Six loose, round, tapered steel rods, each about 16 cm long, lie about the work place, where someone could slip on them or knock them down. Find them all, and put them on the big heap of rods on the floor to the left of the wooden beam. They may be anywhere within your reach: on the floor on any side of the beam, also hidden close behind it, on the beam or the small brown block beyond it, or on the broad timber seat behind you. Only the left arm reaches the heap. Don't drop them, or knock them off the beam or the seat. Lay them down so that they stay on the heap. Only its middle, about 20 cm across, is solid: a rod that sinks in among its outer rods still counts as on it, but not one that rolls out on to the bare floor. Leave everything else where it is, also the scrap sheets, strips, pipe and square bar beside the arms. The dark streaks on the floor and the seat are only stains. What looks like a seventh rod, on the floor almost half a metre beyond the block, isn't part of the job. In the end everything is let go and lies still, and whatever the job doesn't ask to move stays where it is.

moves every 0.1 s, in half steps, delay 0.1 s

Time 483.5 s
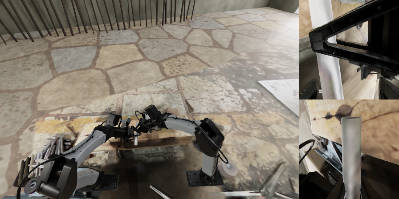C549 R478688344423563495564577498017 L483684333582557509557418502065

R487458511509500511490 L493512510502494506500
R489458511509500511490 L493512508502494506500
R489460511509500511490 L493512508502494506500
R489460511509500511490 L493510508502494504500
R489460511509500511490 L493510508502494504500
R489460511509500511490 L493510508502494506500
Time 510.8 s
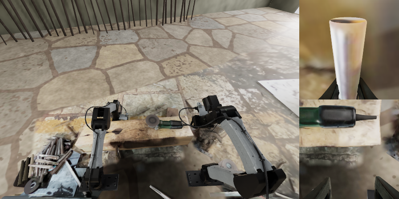C549 R568663340482594528598517506047 L431754395502600497504497400020

L500502498500500500481
L498482498
L498462498
L494436504502492502490
L489410507504484504490
L478386520508476507490
L467364542515470509490
L468372550519476510490
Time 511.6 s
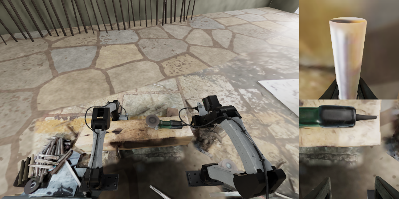C549 R568663340482594528598517506047 L430751392501600491510491401020

L461366559523474512490
L452366556523470512490
L438362551523464514490
L442378544521470512490
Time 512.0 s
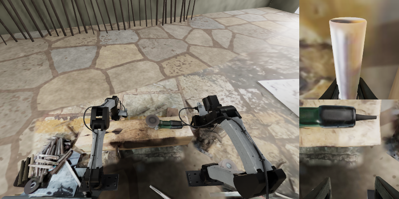C549 R568663340482594528598517506047 L428742398499600496519497402020

L439372541523470512490
L435366539523468512490
L431354541525464512490
L441368538525470510490
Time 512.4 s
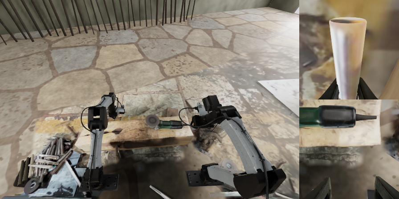C549 R568663340482594528598517506047 L422734400497600498531500405020

L435362533525468510490
L432360525525464510490
L425356516523460510490
L434370517523466510490
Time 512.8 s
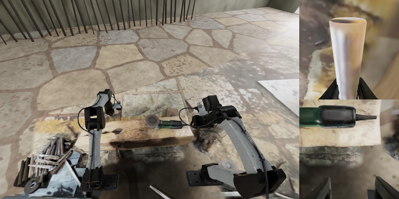C549 R568663340482594528598517506047 L416726401495600501544503410020

L431366513523466510490
L427364506523462508490
L422360498523458508490
L434374501523466508490
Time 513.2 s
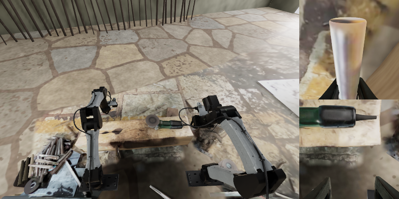C549 R568663340482594528598517506047 L408718400495600502556505417020

L430372497523462508490
L429374490523460508490
L421378478522454506490
L412378471520450506490
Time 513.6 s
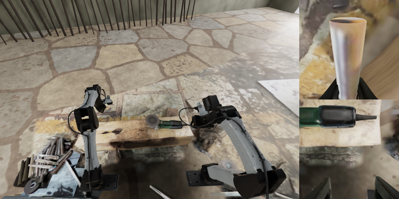C549 R568663340482594528598517506047 L401710397494600504569507428020

L407386463518446503490
L409396457516444501490
L413406455514444501490
L417412455514444501490
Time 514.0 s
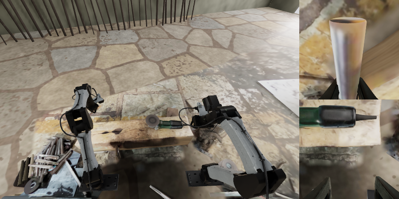C549 R568663340482594528598517506047 L387704390494600502585506447020

L419420454512442501490
L419424452512442501490
L417430451512440501490
L417434451512440503490
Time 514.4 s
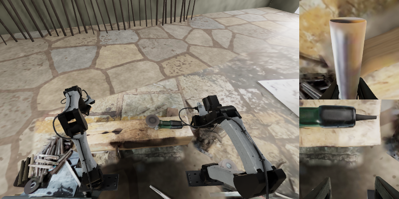C549 R568663340482594528598517506047 L376703382498600498596502471020

L418440449512442503490
L420446450512442505490
L424454446510442505490
L426460444508442505490
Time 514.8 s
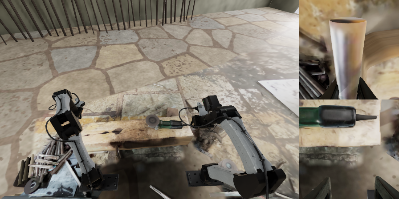C549 R568663340482594528598517506047 L365704374501600496600499498020

L426464444510444507490
L426466446509444509490
L426472444509444511490
L424470448511444513490
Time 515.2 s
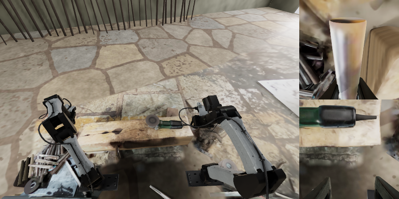C549 R568663340482594528598517506047 L356708363505600492597497523020

L424470448511444515490
L424470448513446517490
L424470448513446517490
L422470448513446519490
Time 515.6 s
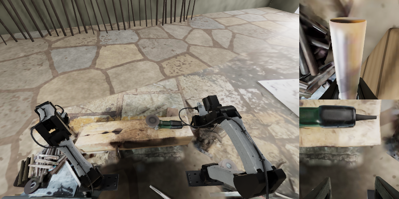C549 R568663340482594528598517506047 L348714353507599492588497547020

L420470448513446519490
L422474448513446519490
L424478446511446519490
L426482444509446519490
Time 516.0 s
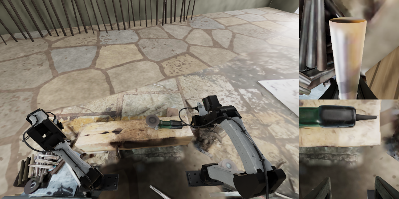C549 R568663340482594528598517506047 L339718344508600494574498567020

L426486444509446519490
L426492444509446519490
L428500442507446517490
L428508442505446516490
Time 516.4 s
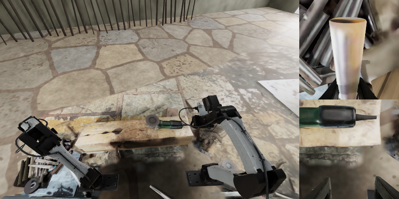C549 R568663340482594528598517506047 L332721334506600497556499583020

L432522445505444514490
L438540445503444512490
L457534459501458508490
L464536469501460508490
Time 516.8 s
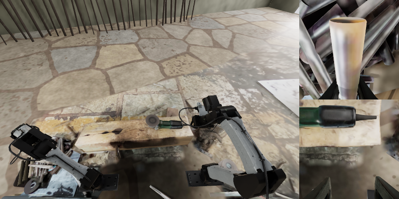C549 R568663340482594528598517506047 L324728326504600498535500594020

L467530479501464510490
L467526483503464512490
L471526486501472510490
L473522486501478510490
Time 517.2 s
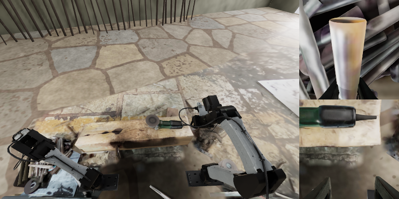C549 R568663340482594528598517506047 L323734325504600499522500597020

L475516490501484510490
L477510492501488510490
L477504492501490510490
L477504492499490510490
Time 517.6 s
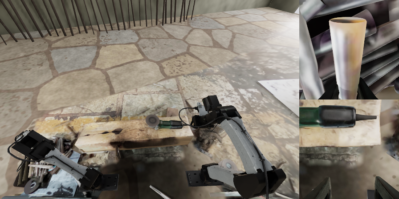C549 R568663340482594528598517506047 L323738325504600499519500598020

L479504492499492510490
L481506492499492510490
L483508493499492508490
L485506491499492508490
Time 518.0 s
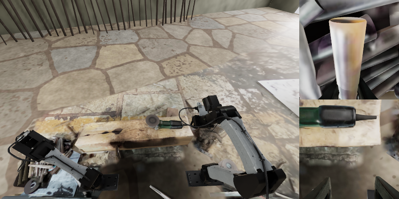C549 R568663340482594528598517506047 L322739325503600500518500598020

L487506491498492506490
L487506491498492506490
L487506491498494506490
L485506491499494508490
L485506491499494508490
L487506491498494506490
L487506491498494506490
L487506491498494506490
L485506491499494508490
L485506491499494508490
L487506491498494506490
L496502498500496504514
L508500505500500500508
L508500505500500500507
L504500498
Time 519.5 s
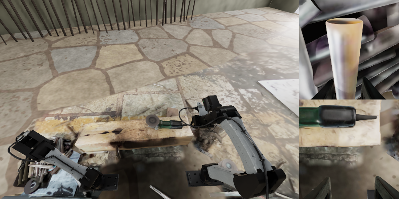C549 R569663340482594528598517506047 L322739326503600501518499598028

L502480496
L502458496
L508432497498510502500
L516406497498520502500
L528384502498532504500
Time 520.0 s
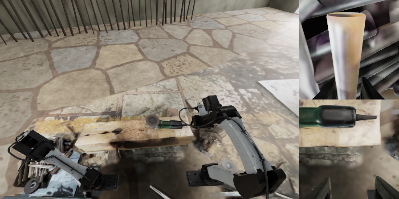C549 R569663340482594528598517506047 L324738325506600500520499598028

L540374507500540506500
L556382508498544506509
L564398507496544504508
L570412505496544504514
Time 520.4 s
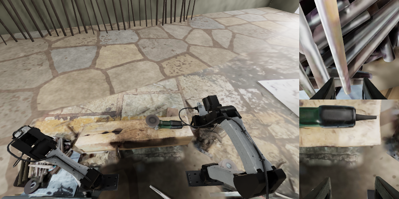C549 R569663340482594528598517506047 L332723328505600500538498593035

L570418501496542504510
L572420500496542504515
L570420501496542506510
L570424501496542506505
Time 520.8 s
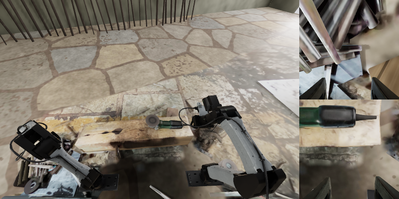C549 R569663340482594528598517506047 L344715330507600498556498583054

L574430500496542506500
L576434498496542504500
L579440496496540504500
L580444498496540504500
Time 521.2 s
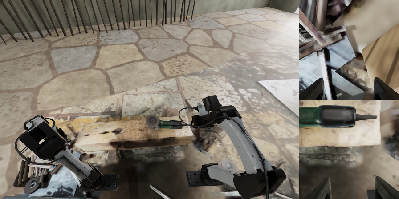C549 R569663340482594528598517506047 L357708332507600495572498570054

L583450496496540504500
L585454497496542504500
L581456494496540504500
L581460494498540504500
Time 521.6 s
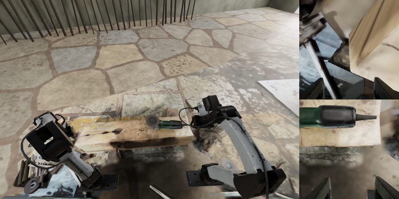C549 R569663340482594528598517506047 L372703333507599492585498553054

L581464492498538502500
L577468492498536502500
L579472492498536502500
L581474490498538502500
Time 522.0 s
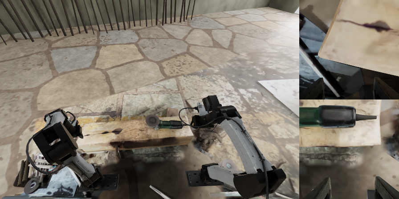C549 R569663340482594528598517506047 L385701334507599490593497536054

L579476488498536502500
L579476488500536500500
L579480488500536500500
L577482486500536500500
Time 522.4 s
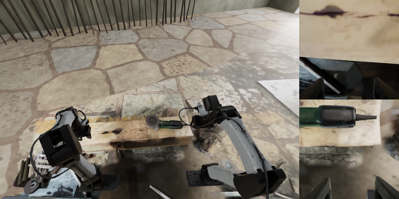C549 R569663340482594528598517506047 L399700334506599488598496517054

L579484484500536498500
L581486484500536498500
L579486484500534496500
L582488482500534496500
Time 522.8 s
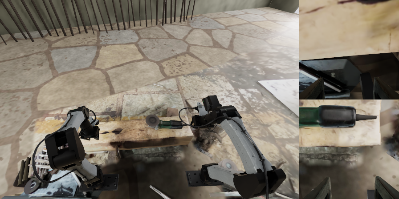C549 R569663340482594528598517506047 L412700333505599485600495497054

L584488480502534494500
L580490478502534494500
L582492478503534492500
L582494476503534492500
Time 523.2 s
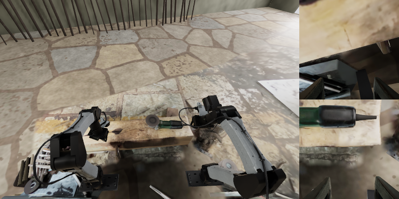C549 R569663340482594528598517506047 L426700331504598483597492477054

L576494478503532492500
L576496478505532492500
L576496478505532492500
L572498477507530492500
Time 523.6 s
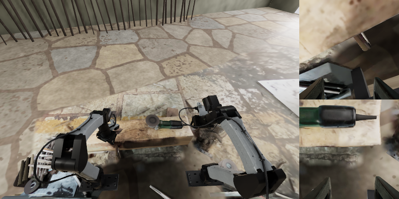C549 R569663340482594528598517506047 L439702328504598480590488458054

L574500478507530490500
L576502476507530488500
L572502477507528488500
L574504474507528488500
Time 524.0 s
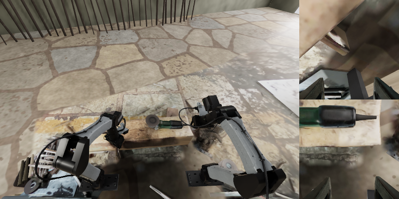C549 R569663340482594528598517506047 L451703323503598479579485441054

L575506470507530488500
L571506469505528488500
L571510465505528486500
L569512463505528486500
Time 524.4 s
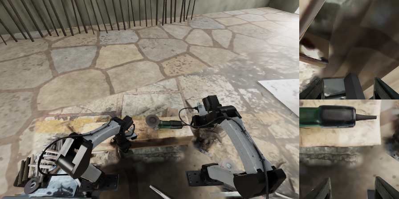C549 R569663340482594528598517506047 L462705318503598480566482427054

L565514463503528488500
L567516461503528486500
L569520459503530486500
L563520459503528486500
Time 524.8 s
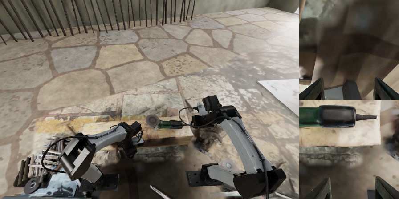C549 R569663340482594528598517506047 L473708310504598479551480416054

L564520455503528486500
L566520455503528486500
L564520455501528486500
L566524451501530486500
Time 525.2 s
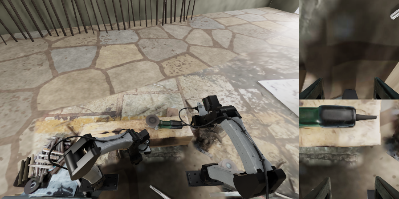C549 R569663340482594528598517506047 L482712302504598479533479408054

L566524449501530484500
L564522451503530484500
L564522449501530484500
L564522449503530482500
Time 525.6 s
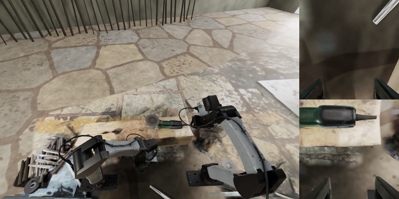C549 R569663340482594528598517506047 L491717293505597478515478404054

L564522449501530482500
L570520447504530480500
L572520447504532480500
L576516452504532478500
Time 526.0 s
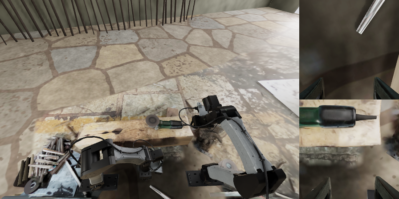C549 R569663340482594528598517506047 L498722283504597477498478403054

L580514452504534476500
L582516450502536476500
L576516452502534476500
L570518453502534478500
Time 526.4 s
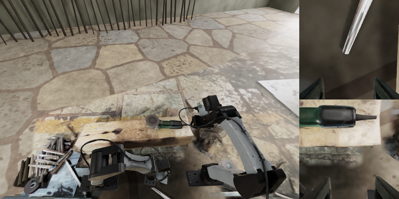C549 R569663340482594528598517506047 L507727274506597478479479405054

L563514461502530478500
L559512466502528480500
L548502480501520482500
L541502483501518482500
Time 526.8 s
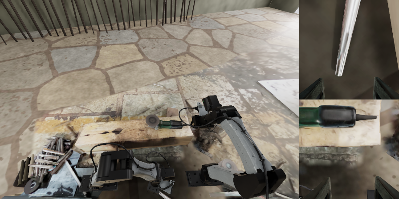C549 R569663340482594528598517506047 L512731268507597477465481408054

L537502485501518484500
L535506485501518484500
L533506487501516486500
L533502489501514486500
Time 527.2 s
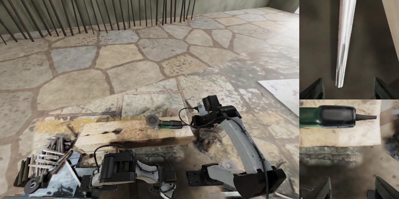C549 R569663340482594528598517506047 L514734266508597477458483411054

L531500490501514486500
L531502490501514486500
L529504492501516486500
L527502494501512488500
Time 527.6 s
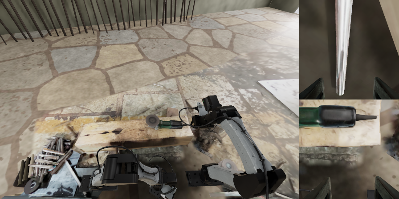C549 R569663340482594528598517506047 L515736265509597477453484413054

L524498496501510488500
L524492498501506490500
L524490498501504490500
L522490498501504492500
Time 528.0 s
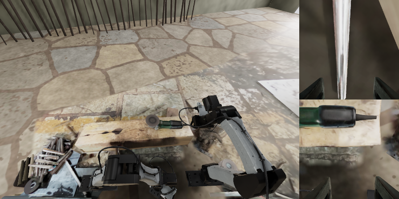C549 R569663340482594528598517506047 L516737265509597477451485414054

L520490498501504492500
L518490497501504492500
L516492499501504492500
L516492499501504492500
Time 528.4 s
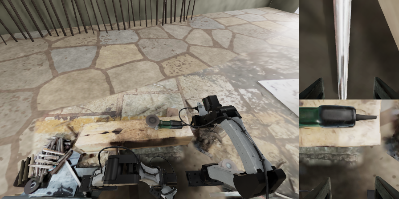C549 R569663340482594528598517506047 L516737265510597477450485415054

L516492499501504492500
L516492499501502492500
L516492499501502492500
L514492499500502494500
L512492499
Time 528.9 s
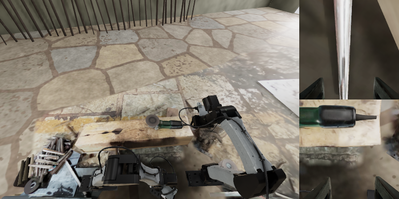C549 R569663340482594528598517506047 L517736265511597477450485415054

L512492499
L512492499
L512492499
L512492499
L512492499
L510492499
L508494501
L504496500
